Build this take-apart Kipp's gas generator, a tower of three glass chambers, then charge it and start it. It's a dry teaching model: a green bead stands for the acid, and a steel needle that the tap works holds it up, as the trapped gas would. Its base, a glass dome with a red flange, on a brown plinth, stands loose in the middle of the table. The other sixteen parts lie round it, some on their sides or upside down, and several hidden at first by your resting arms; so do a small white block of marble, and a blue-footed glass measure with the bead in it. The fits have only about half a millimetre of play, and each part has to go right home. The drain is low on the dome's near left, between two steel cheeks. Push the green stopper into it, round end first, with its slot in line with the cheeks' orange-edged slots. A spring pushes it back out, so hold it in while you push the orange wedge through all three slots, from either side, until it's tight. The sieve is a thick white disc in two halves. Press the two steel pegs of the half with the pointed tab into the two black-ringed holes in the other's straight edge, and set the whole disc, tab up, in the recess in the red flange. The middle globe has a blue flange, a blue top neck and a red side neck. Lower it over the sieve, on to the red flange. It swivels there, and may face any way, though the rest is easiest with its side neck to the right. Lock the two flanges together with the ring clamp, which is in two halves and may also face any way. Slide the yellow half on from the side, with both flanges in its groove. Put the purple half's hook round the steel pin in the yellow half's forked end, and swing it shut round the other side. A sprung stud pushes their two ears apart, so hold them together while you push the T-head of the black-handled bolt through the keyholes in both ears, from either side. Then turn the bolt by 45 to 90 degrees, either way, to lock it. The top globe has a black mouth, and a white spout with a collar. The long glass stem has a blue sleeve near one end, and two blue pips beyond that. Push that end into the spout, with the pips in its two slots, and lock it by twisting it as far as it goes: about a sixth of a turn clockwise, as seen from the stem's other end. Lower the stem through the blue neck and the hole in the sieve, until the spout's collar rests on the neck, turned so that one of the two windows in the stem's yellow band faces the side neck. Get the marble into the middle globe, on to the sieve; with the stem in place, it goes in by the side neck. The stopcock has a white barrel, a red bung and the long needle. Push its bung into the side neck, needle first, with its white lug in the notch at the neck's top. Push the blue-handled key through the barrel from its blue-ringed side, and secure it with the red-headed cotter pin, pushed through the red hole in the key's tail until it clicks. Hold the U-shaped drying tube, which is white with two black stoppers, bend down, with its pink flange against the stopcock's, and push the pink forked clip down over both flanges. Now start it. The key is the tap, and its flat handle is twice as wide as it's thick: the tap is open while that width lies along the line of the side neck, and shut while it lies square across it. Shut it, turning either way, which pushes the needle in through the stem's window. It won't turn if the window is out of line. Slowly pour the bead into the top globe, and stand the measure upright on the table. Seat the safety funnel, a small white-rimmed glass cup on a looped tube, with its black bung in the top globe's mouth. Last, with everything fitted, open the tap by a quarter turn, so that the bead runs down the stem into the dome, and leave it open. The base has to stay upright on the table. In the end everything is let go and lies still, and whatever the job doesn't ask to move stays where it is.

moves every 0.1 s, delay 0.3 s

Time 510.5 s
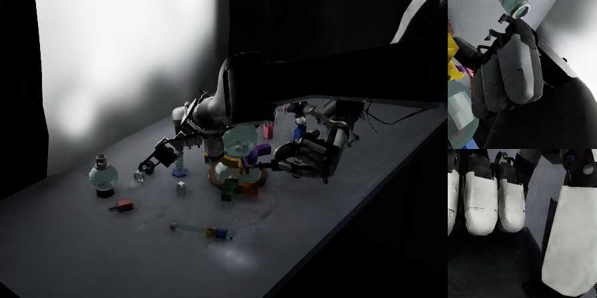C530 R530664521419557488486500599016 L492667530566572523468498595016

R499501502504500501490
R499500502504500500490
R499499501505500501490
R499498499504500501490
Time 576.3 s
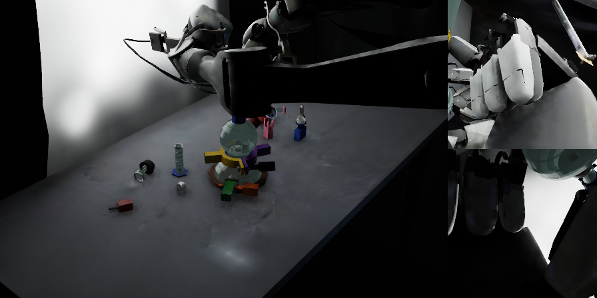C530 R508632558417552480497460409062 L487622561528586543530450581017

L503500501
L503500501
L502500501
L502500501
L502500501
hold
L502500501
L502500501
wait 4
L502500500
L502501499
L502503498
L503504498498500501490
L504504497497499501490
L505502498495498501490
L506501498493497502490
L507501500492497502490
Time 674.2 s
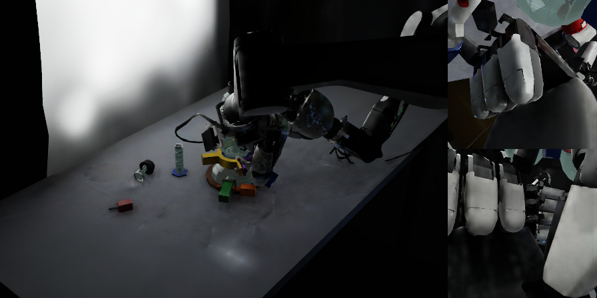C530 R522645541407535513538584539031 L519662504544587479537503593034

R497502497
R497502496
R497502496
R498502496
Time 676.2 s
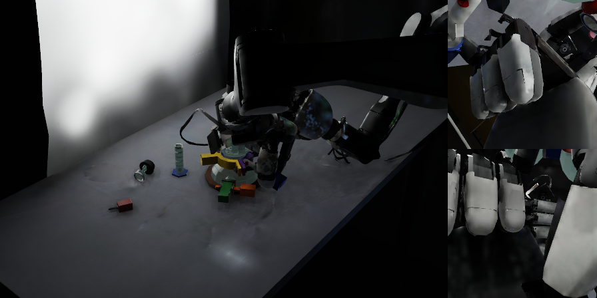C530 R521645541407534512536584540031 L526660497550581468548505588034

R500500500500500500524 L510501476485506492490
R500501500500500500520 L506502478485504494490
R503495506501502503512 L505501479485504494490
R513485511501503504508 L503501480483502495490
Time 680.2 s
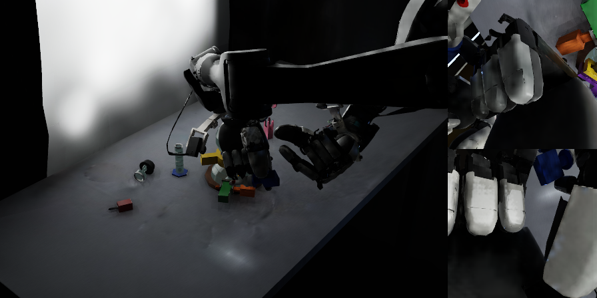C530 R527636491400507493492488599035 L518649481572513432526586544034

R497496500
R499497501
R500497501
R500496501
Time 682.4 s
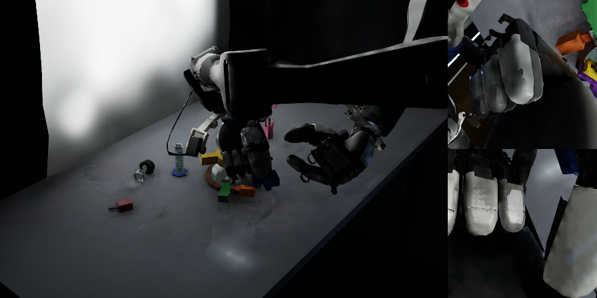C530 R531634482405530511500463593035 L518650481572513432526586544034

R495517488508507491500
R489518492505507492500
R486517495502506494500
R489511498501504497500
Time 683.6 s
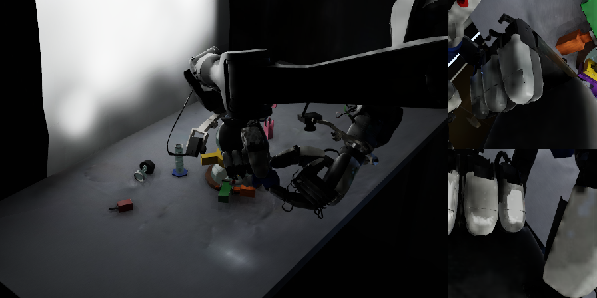C530 R523647480417545534507449586035 L518650481572513432526586544034

R495504502
R498502501499500499468
R499501500499500499468
R500500500499500500482
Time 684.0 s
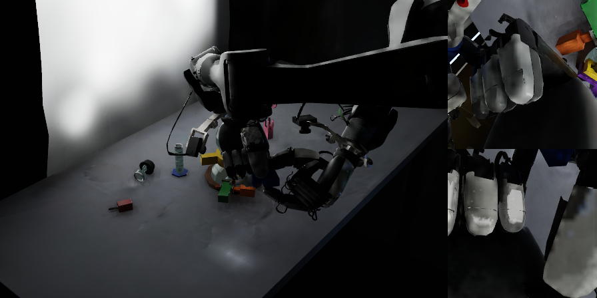C530 R520649481417545534507449586035 L518650481572513432526586544034

R500500500500500500489
R500501500500500500489
R500501500500500499489
hold
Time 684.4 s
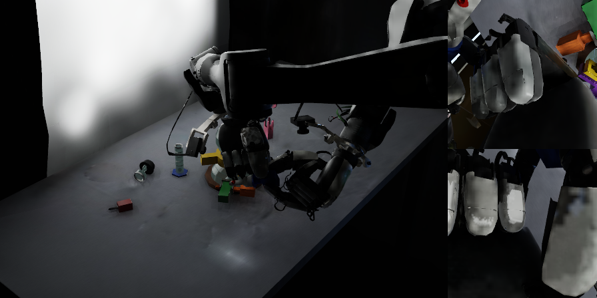C530 R520649481417546533507449586015 L518649481572513432526586544034

hold
hold
hold
hold
hold
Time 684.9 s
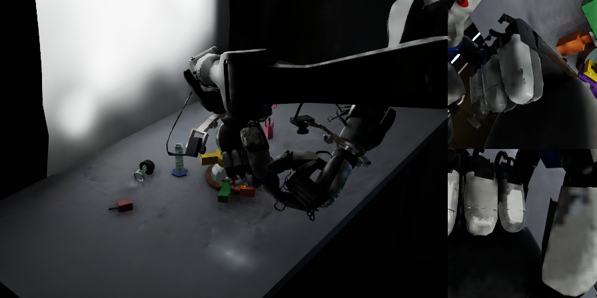C530 R520649481417546533506449586015 L518650481572513432526586543034

L500500500500500500522
L500500500500500500522
L501500500500500500518
L500500500500500500511
L500500500500501500508
L500500500500500500506
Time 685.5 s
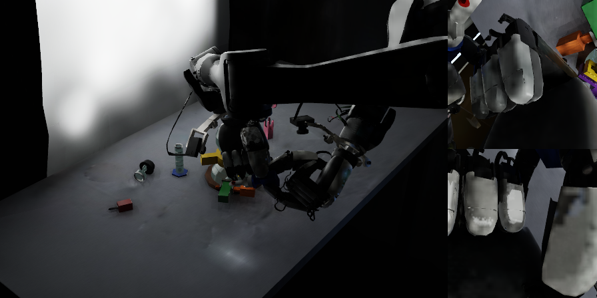C530 R520649481418546533506450586015 L518650481572513432526586543043

L501500500500500500505
L500500500500500500505
L500500500500500500505
L500500500500500500505
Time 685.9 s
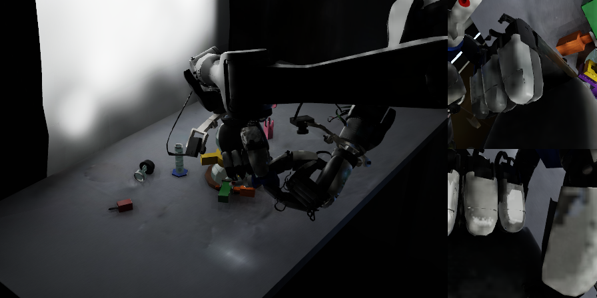C530 R520649481418546533506450586015 L518650481572513432526586543046

L500500500500500500505
L492499507
L486498512
L487499512500500500500
L490499512
L491499509
L491499509
L493499508
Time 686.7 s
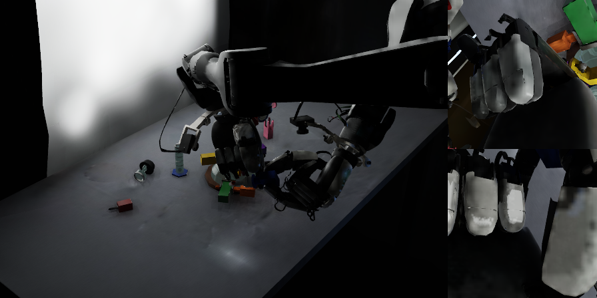C530 R520649481418546533506450586015 L513649484572512432526586543047

L494499507
L494499506
L494499506
L495499506
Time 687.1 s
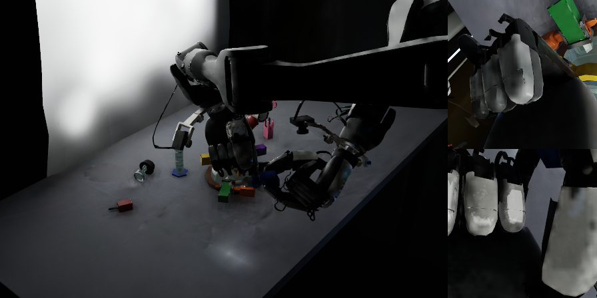C530 R520649481418546533506450586015 L510649487572513432526586543047

L497500505
L499500503
hold
hold
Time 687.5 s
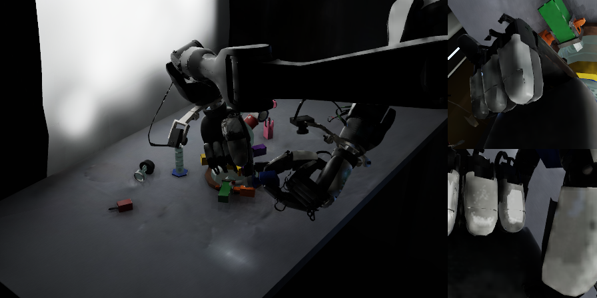C530 R520649481418546533506450586015 L508649489572513432526586543047

hold
R504496495496499500490
R508492491493498499490
R512489487488498496490
R515486484483498494490
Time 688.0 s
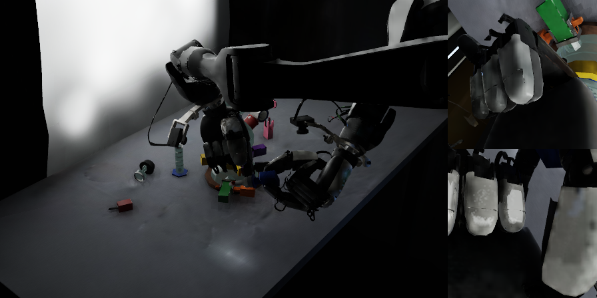C530 R520649480418547533506450587015 L508649489572512432526586543047

R515486487482500493490
R514487490482501493490
R512490493483502492490
R512492494483503491490
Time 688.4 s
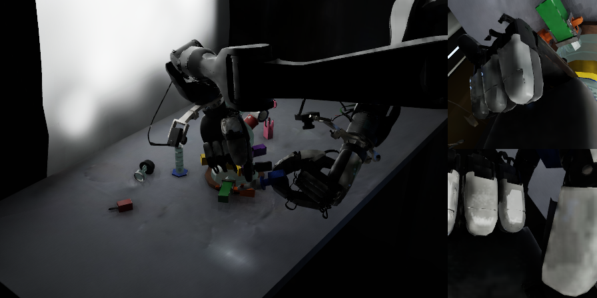C530 R525645474421558520502468595015 L508649489572512432526586543047

R511495496483504490490
R510495496484504490490
R510497496485505489490
R511498496485505489490
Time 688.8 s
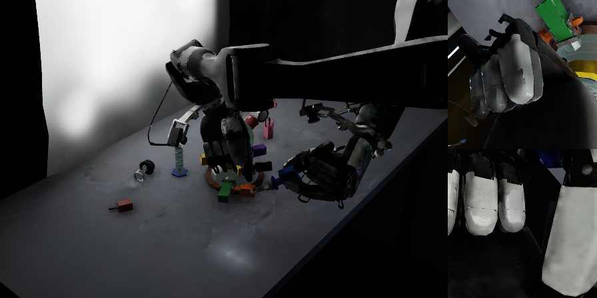C530 R529642472429570508503491600015 L508649489572512432526586543047

R511498496485505488490
R511499497485506488490
R511500496485505488490
R511500496484505487490
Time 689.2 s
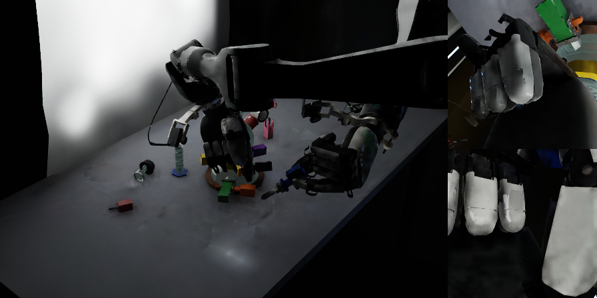C530 R533641471441581497510511599015 L508649489572512432526586543047

R511500496486504488490
R510500496486504488490
R510500496486504487490
R510500496486504487490
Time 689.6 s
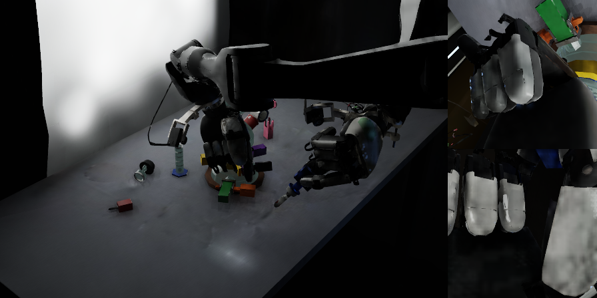C530 R536641469455588483520528594015 L508649489572512432526586543047

R510499495486503488490
R511498495486503488490
R510498495487503488490
R511498494486503487490
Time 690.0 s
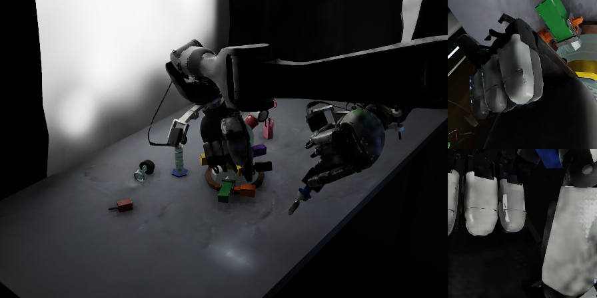C530 R540641467471590467531542585015 L508649489572512432526586543047

R511497494486503487490
R510497494486503487490
R510496494486503487490
R510496494486503488490
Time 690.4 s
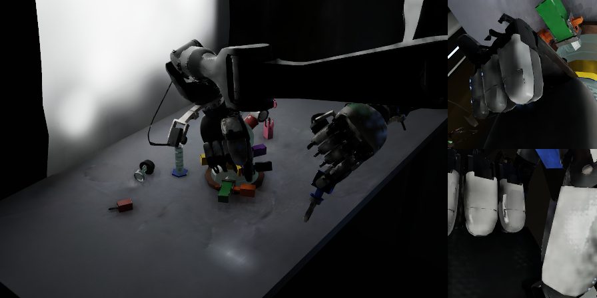C530 R544640465485586451543550575015 L508649489572512432526586543047

R510495494486502488490
R510494493485502487490
R509493494487502488490
R508494495489501490490
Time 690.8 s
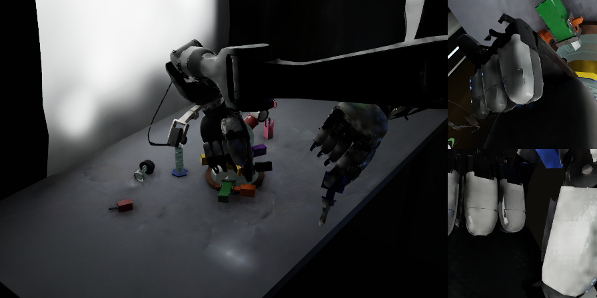C530 R548639462498576435555555563015 L508649489572512432526586543047

R507495496491501492490
R505496497492501493490
R506495497491501493490
R505495497491501493490
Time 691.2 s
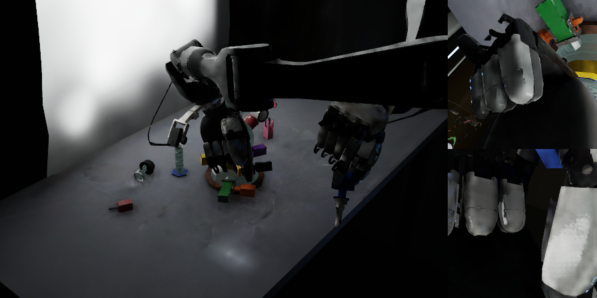C530 R550636460506565424564556553015 L508649489572512432526586543047

R505496497493501494490
R503498498496500497490
R502499499
hold
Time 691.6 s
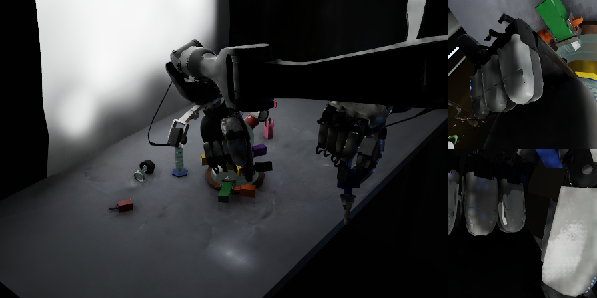C530 R552634459510556418569556546015 L508649489572512432526586543047

hold
hold
R504496498494501494490
R507492496488501489490
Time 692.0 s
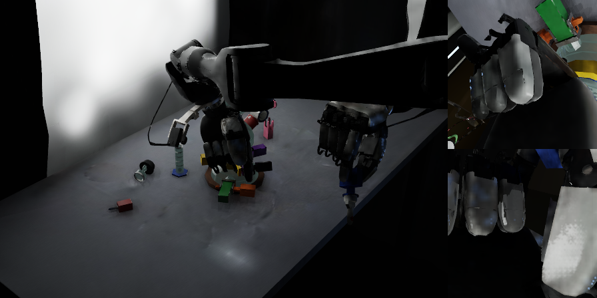C530 R552634459512554417569556546015 L508649489572512432526586543047

R507489496486501488490
R507488496486500489490
R506487496485500489490
R505487497485500489490
R504487498485500489490
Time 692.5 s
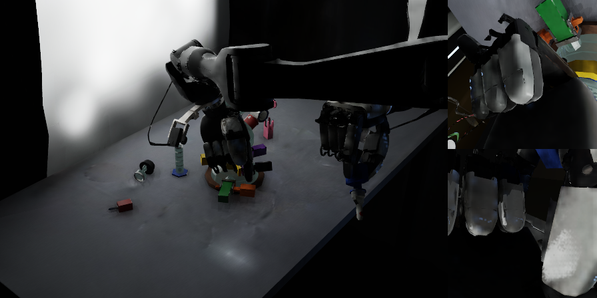C530 R555630457518536408578551536015 L508649489572512432526586543047

R503487500486501489490
R502487501486501489490
R503485501485500489490
R503484501485499489490
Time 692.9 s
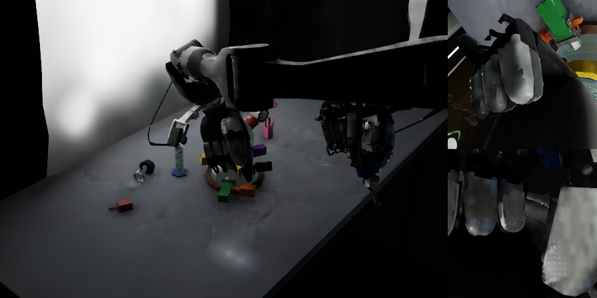C530 R557624455523512403586545526015 L508649489572512432526586543047

R502485502485499490490
R501485504485499490490
R500485504484499490490
R500484505484499490490
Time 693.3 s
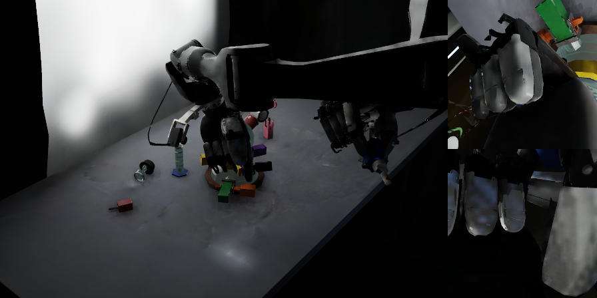C530 R559617456524487404592535518015 L508649489572512432526586543047

R500484506485499490490
R500484507485499491490
R500484508484499491490
R499485508484498491490
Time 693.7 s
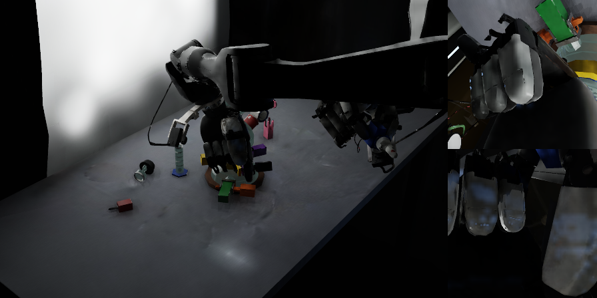C530 R559610457523462410596525514015 L508649489572512432526586543047

R499485508484498491490
R498485510484498491490
R499485512483498491490
R498486513484498492490
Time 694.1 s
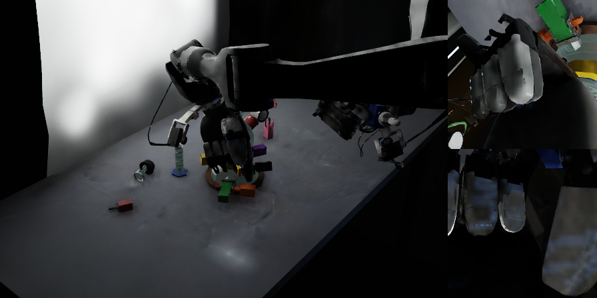C530 R559603461519440422598515512015 L508649489572512432526586543047

R497487513484497492490
R497488515484497492490
R497489515484497493490
R497490516483497493490
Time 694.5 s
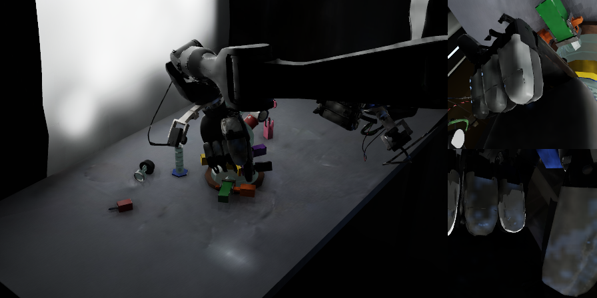C530 R559597466513421440599506514015 L508649489572512432526586543047

R496490517483497493490
R496492516485497493490
R497494514487498494490
R498496512490498496490
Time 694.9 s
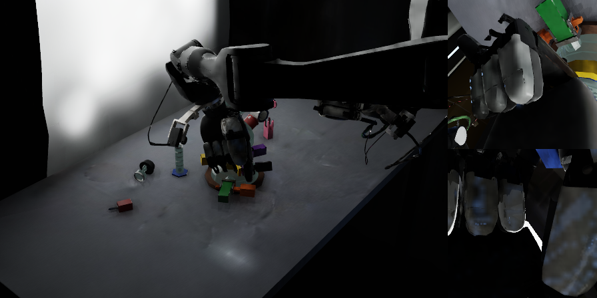C530 R558592473507408462598500518015 L508649489572512432526586543047

R499499506494499498490
R498499505496500498490
R498498506495499497490
R498498507494499498490
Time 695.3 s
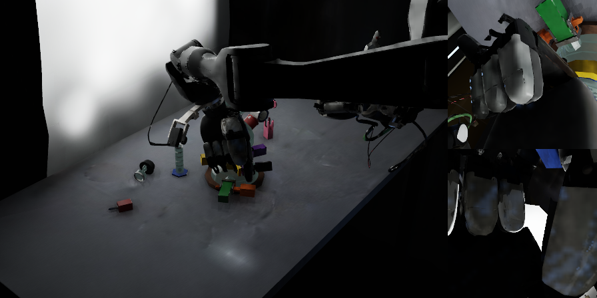C530 R557589478502403475598497521015 L508649489572512432526586543047

R499499507494499498490
R499499507494499498490
R499499506495498498490
R499500503497499498490
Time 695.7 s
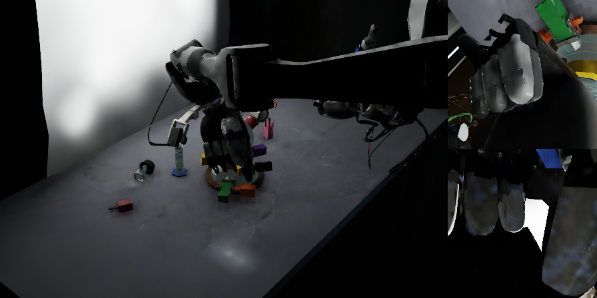C530 R556588480499401483597496523015 L508649489572512432526586543047

hold
hold
hold
hold
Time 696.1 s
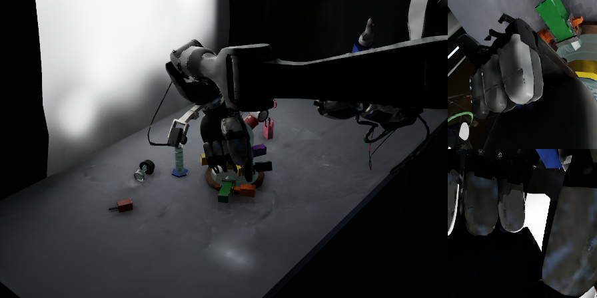C530 R556588482497401488597495524015 L508649489572512432526586543047

R498498509493498498490
R496496517486497495490
R495498521483497495490
R496500522483496495490
R495502521483496495490
R495502521484496495490
